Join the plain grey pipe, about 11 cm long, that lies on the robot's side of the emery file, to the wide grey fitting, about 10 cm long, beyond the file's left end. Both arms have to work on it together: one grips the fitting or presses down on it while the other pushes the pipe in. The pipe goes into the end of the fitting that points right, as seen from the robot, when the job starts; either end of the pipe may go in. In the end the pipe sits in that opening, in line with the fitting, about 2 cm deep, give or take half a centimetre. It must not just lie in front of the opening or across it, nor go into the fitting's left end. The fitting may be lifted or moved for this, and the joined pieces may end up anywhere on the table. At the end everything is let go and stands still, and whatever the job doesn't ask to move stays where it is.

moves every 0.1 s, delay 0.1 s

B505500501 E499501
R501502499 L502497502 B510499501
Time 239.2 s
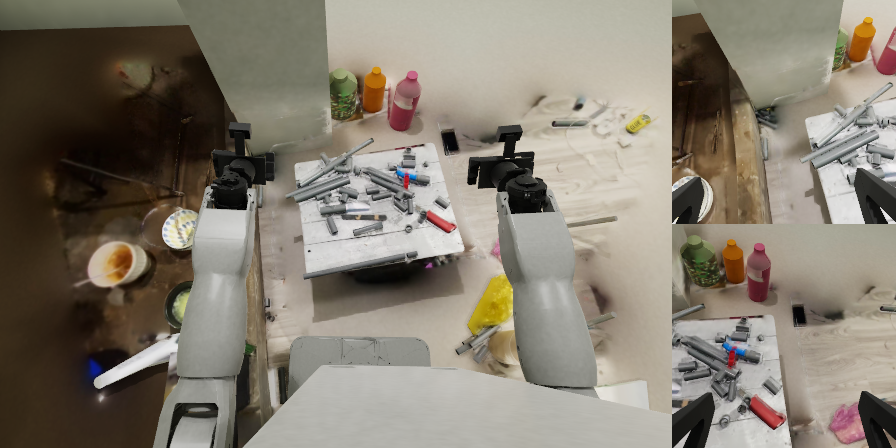C570 R592679359510563577599485500089e581645208 L443678361492561579599513501090e451645211 E500571

R501502499 L502497502 B515499502
L502497502 B518499502
L501498502 B519499502
R501501499 B520498502
B520498501
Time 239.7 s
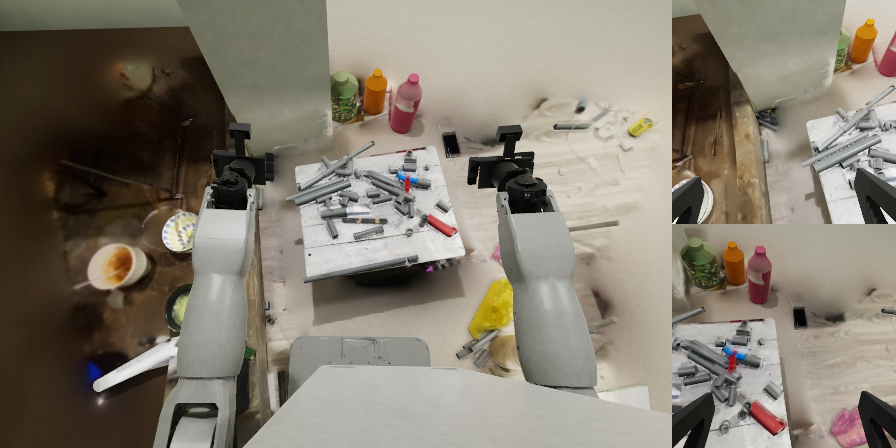C570 R592679359510563577599485500089e581645208 L443678361492561579599513501090e451645210 E500571

B520498501
B520498501
B520498502
B520498502
B520498502
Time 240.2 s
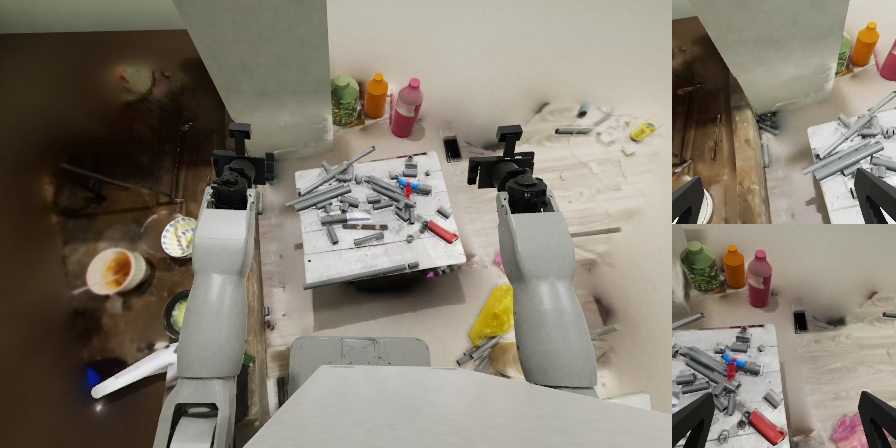C570 R592679359510563577599485500089e581645208 L443678361492561579599513501090e451645210 E500571

B519498502
B519498501
B519498501
B520498501
B520498502
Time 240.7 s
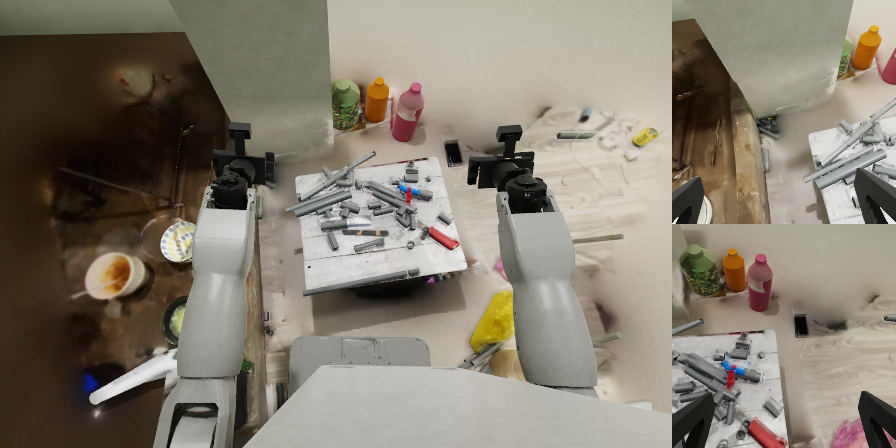C570 R592679359510563577599485500089e581645208 L443678361492561579599513501090e451645210 E500571

B520498502
B520497502
B520497502
B520497501
B520498501
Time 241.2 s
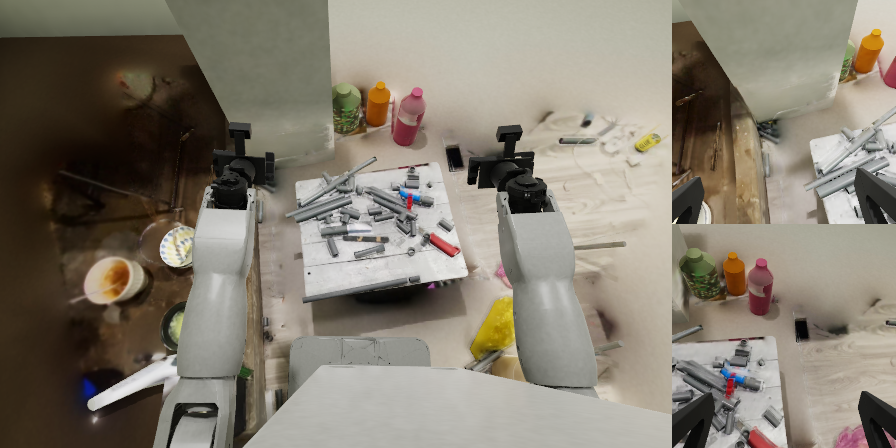C570 R592679359510563577599485500089e581645208 L443678361492561579599513501090e451645210 E500571

B520498501
B520498502
B519498502
B519498502
B519498501
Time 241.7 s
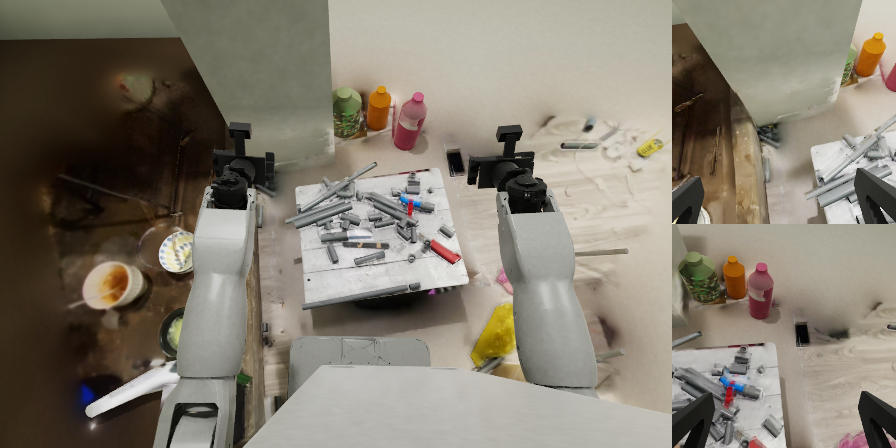C570 R592679359510563577599485500089e581645208 L443678361492561579599513501090e451645210 E500571

B520498501
B520498501
B520498502
B520498502
B520498502
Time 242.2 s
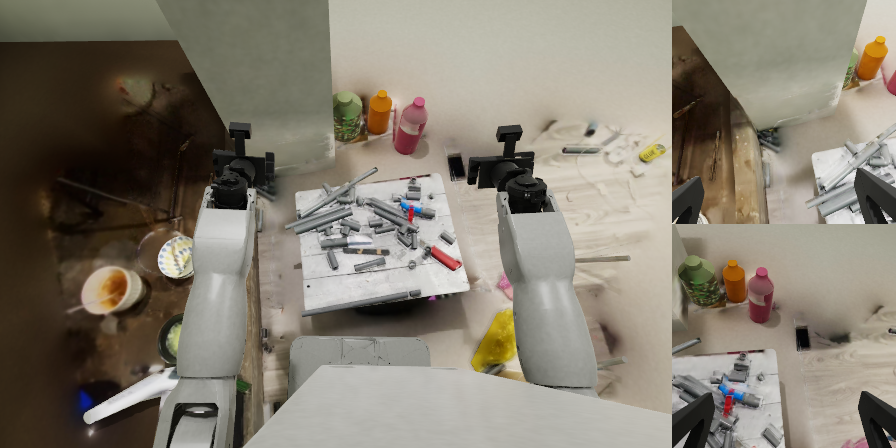C570 R592679359510563577599485500089e581645208 L443678361492561579599513501090e451645210 E500571

B520498502
B520498502
B520498501
B520498501
B519498501
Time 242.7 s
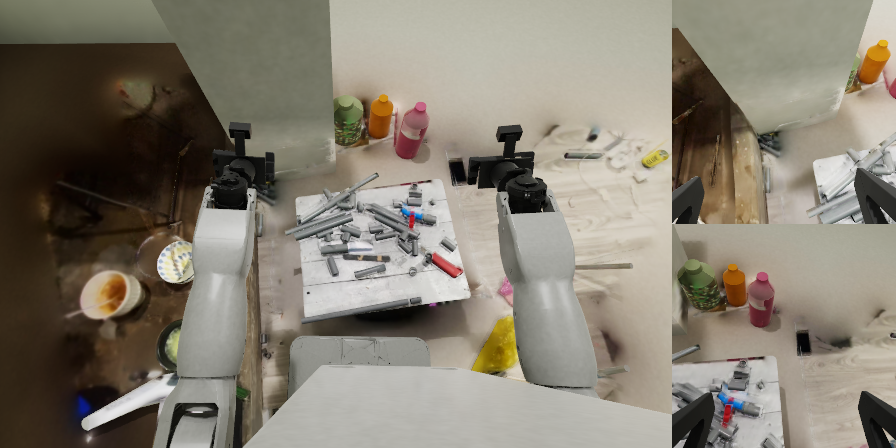C570 R592679359510563577599485500089e581645208 L443678361492561579599513501090e451645210 E500571

B519498502
B519498502
B520498502
B520497502
B520497501
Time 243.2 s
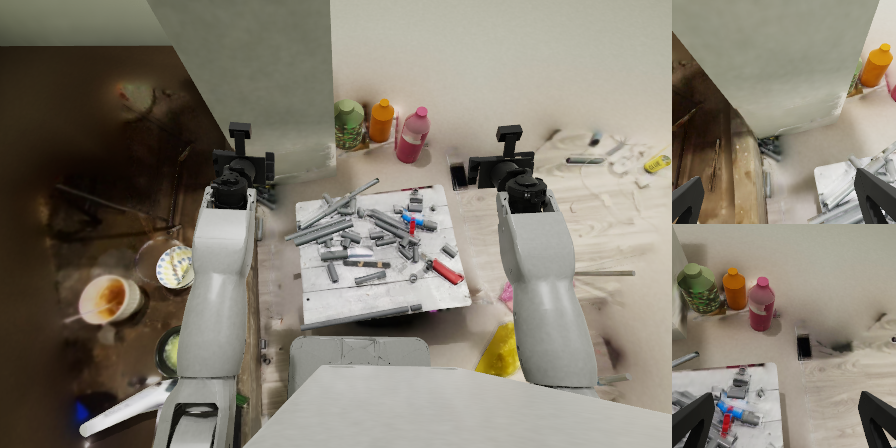C570 R592679359510563577599485500089e581645208 L443678361492561579599513501090e451645210 E500571

B520497501
B520498502
B520498502
B520498502
B515498501
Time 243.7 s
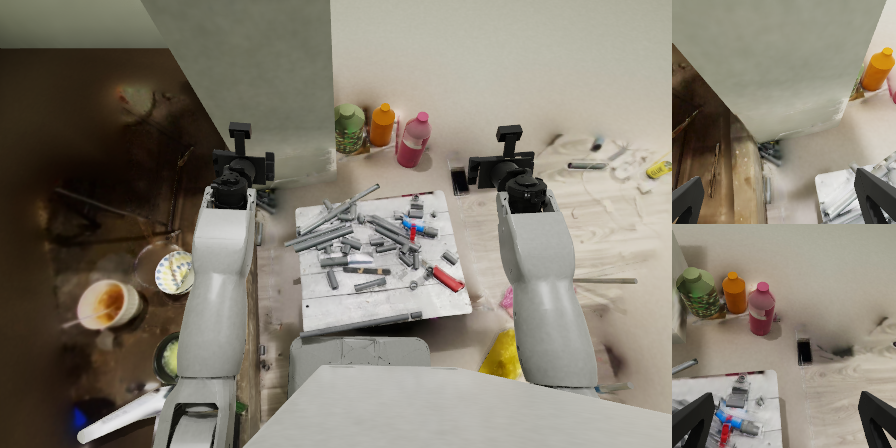C570 R592679359510563577599485500089e581645208 L443678361492561579599513501090e451645210 E500571

B510499500
B505499500
hold
hold
hold
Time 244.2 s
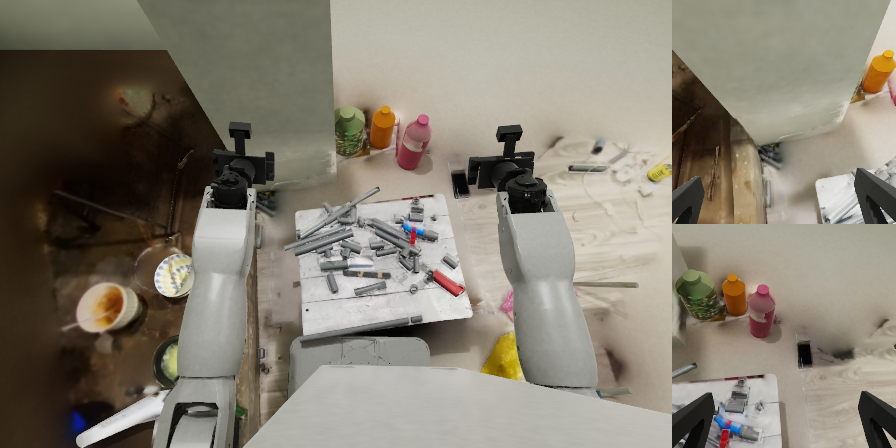C570 R592679359510563577599485500089e581645208 L443678361492561579599513501090e450645210 E500571

R497505497500498500500 L502505498500502500500
R495509495500496500500 L504509496499503500500
R491519490499491501500 L507519492498507499500
R487530484497488501500 L510529488497510500500
R493524486497492500500 L505523489497507500500
R494523486498492499495 L503524489497507501493
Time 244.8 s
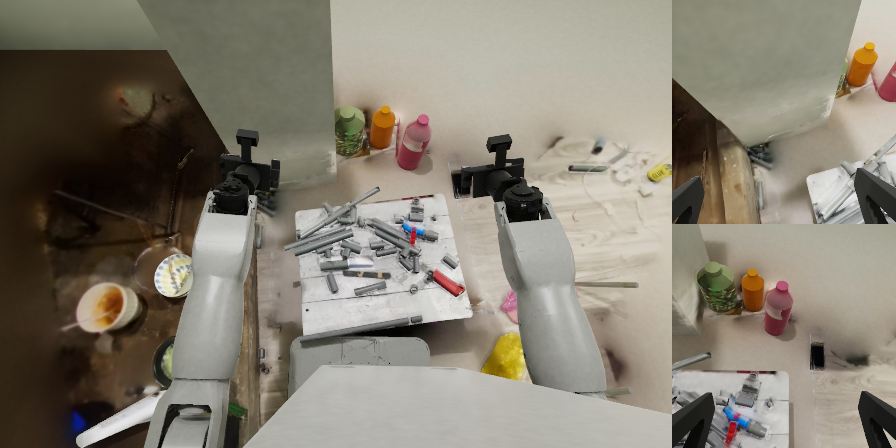C570 R587686356500564577598486512089e586644205 L446684359500562578599511491090e446645209 E500571

R488525486499488500495 L508526489497509500493
R484528485498486501500 L509527489498510500500
R491531483497488500500 L506530488497510501500
R491532482498487499500 L508532487497511501500
R489529484498488499500 L508530487497510500500
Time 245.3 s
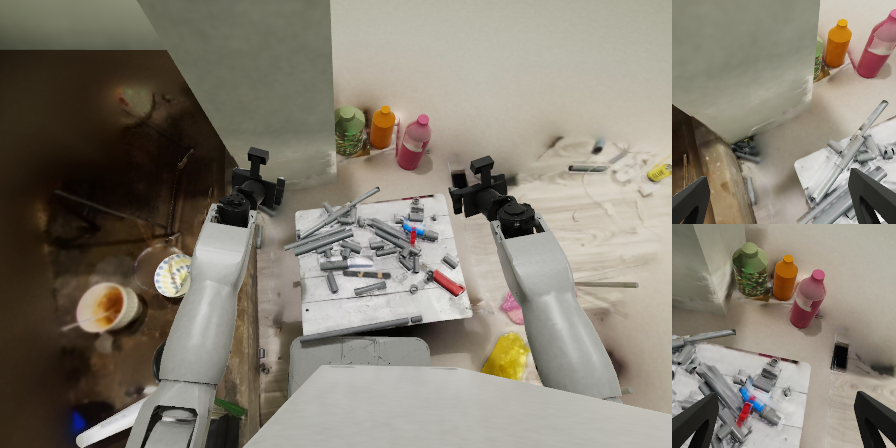C570 R580697349484566574594488531084e594642202 L451696354513565575596510474083e440644207 E500571

R487530483497487499494 L507529488497510501494
R488530484498487500494 L508530488497510501494
R489528485498487500500 L508530488497510501500
R491528486498488499500 L507528490497510501500
R489527488499487499500 L508527491497511502500
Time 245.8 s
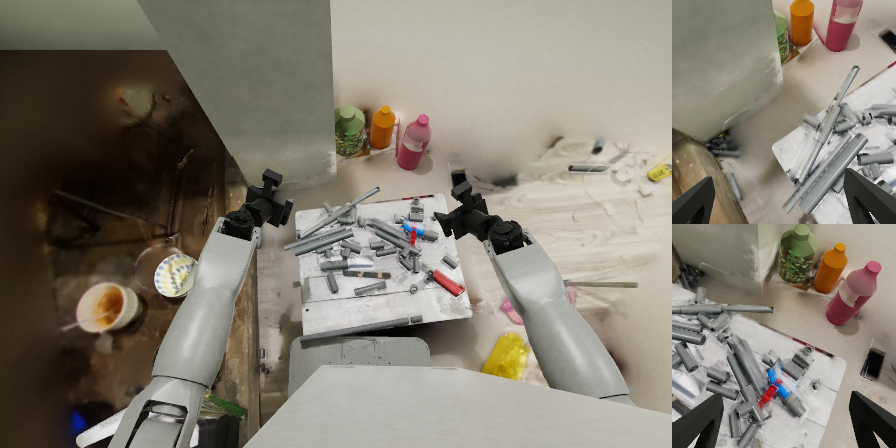C570 R571714339466569564583490554078e601641202 L458713347528569567589508455077e433642208 E500571

R488526489499488499500 L507526492498510502500
R488527487498487499494 L507527491498510501493
R488528486498486499494 L508529489497511501493
R490526488499488499500 L508528490497510502500
R491526489499488499500 L507527492498510502500
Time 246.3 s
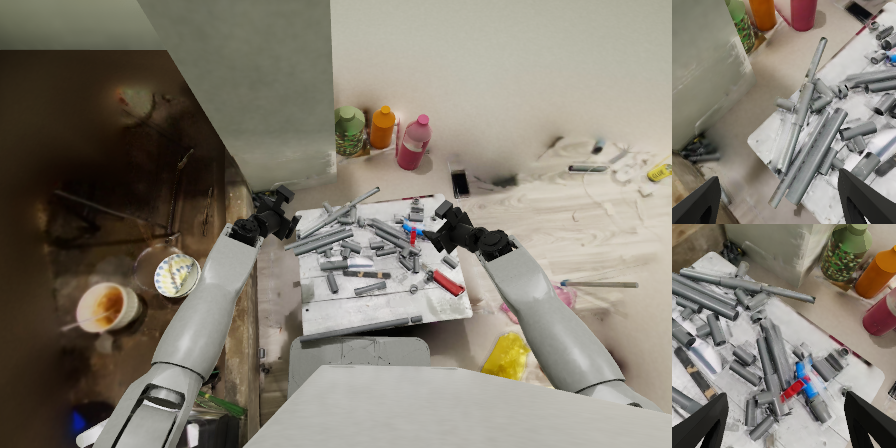C570 R563726333454571554570492571072e604640207 L463725341537572558580506441070e430641212 E500571

R487528487498487499500 L509527492498511501500
R488527488498487499500 L508526491498510501500
R489526489499488499495 L507527492498510502493
R487527489499487498495 L508529491497511502493
R487526489499488498500 L508527491497510502500
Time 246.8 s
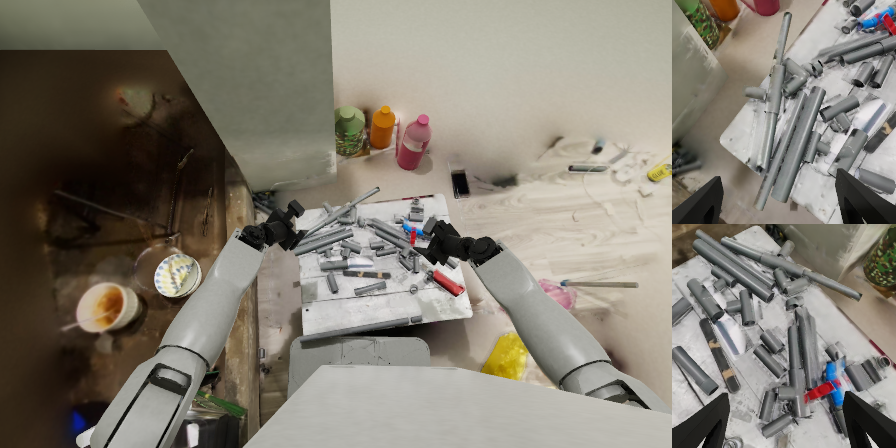C570 R558740325445573540552493585068e603640214 L468739336546575547567505426065e431641219 E500571

R484525488498487499500 L508525493498509502500
R483526488499486500500 L511527492499510502500
R486526490499487499500 L513527491498511501500
R486526490499488499494 L514527491498511501493
R484527489499487499494 L512527493498511502493
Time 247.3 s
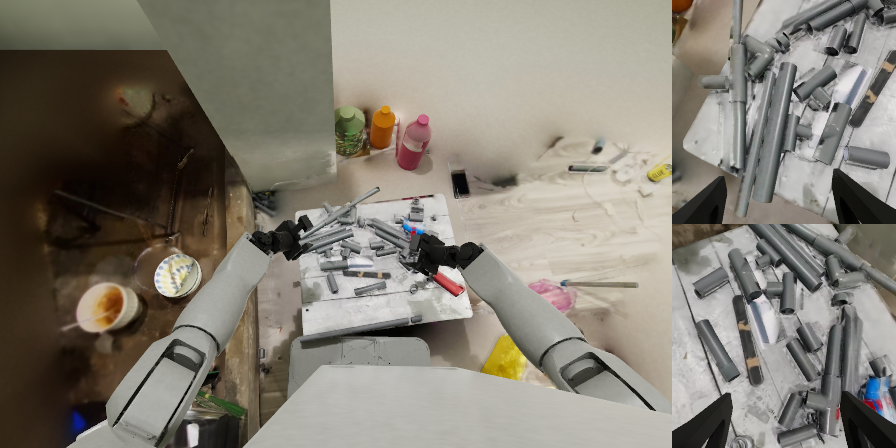C570 R550756317438575523529494596065e596641225 L472755329551579534551504414060e435641230 E500571

R484526489499488499500 L511525494498510502500
R483525489498488499500 L513525493498510502500
R482526489499487499500 L514527492499510502500
R483525491499487498500 L514526493498510502500
R484519496500490499494 L513521496499508501493
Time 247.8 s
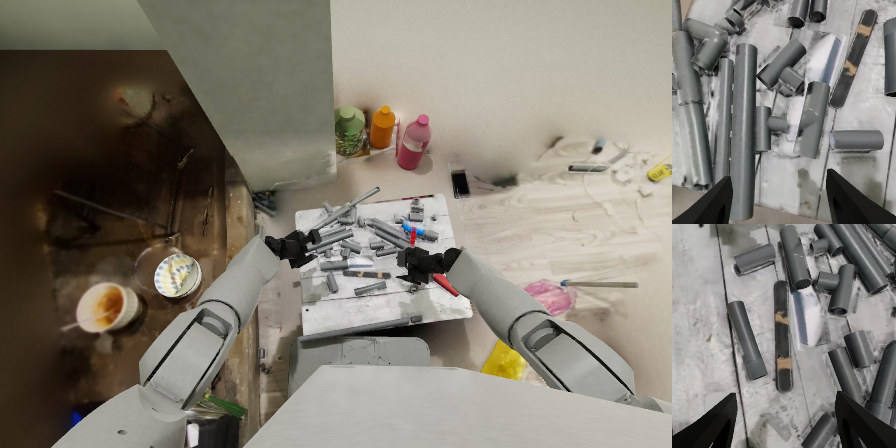C570 R544769309437577508508497600061e585641238 L476768323553582522536502407056e444640242 E500571

R486512499500492500494 L512513501500506501493
R486515496499491499500 L513515500499507501500
R485519493499489498500 L514519496499509502500
R486516497500492500500 L510516498500506501500e511512509
R493519491499494499500 L506519492499505501500
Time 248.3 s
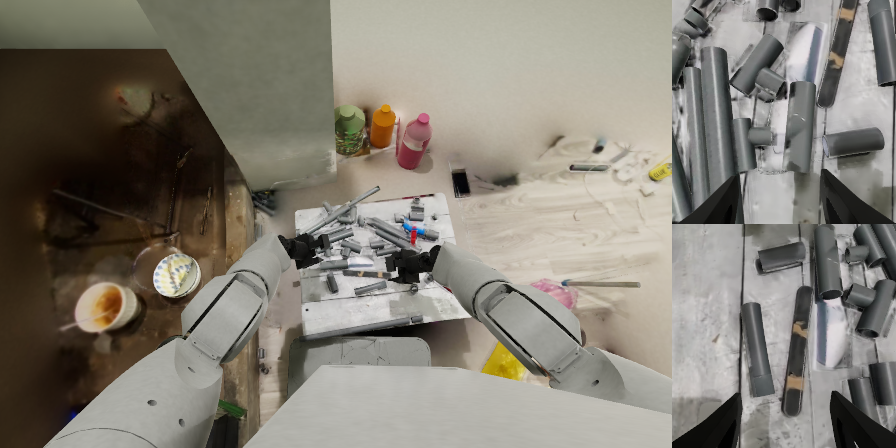C570 R536773307438578497492497600054e569636253 L482772323554583515523502403049e458635256 E500571

R494518491499494499500 L504520490498504501500e500517498
R492516495500494500500 L504519490498506501500
R495514497500495499500e502516497 L503515496500504501500
R493511498500496500500e506515493 L502511501501503501500
R494509497500497500500 L503509500
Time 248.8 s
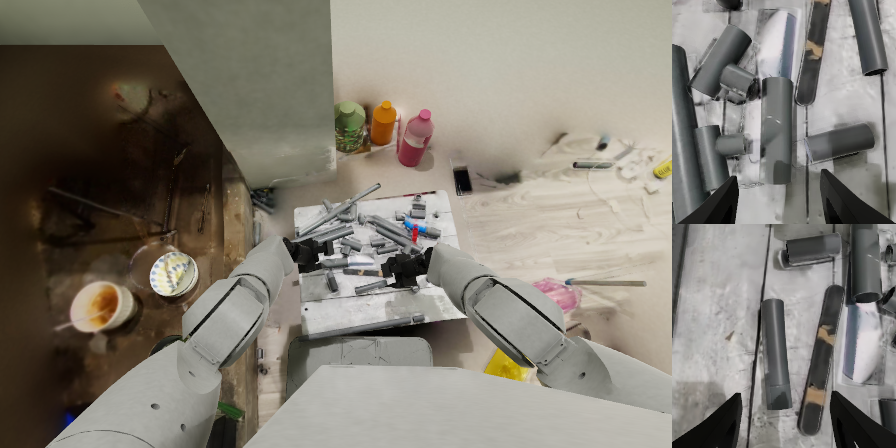C570 R533773303439579490482498598054e564635255 L484773318554584509516500401049e458636255 E500571

R499511493500497499500 L502509498500503501500
R500511493500497499500 L501509497499503501500
R499510494499497499500 L501509496499503501500
R498508496 L504506500
R498505498 L503504500
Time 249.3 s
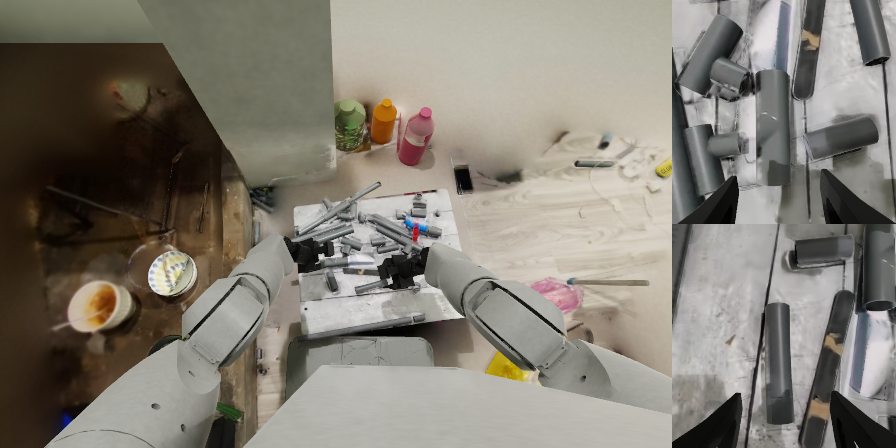C570 R532774301440579488478499598054e565636254 L484773317553585506512500401049e458636255 E500571

R500503498 L501503499
R499501501 L500502499e504500503
R499501502
L503501500
L503503497
